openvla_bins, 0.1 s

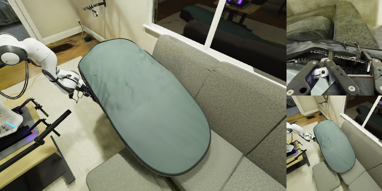R -485 -12 1364, 44 46 77, -43 -64 64, 56. Camera 1233, 0 -65 -76

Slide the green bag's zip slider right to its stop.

132 134 126 128 128 128 159
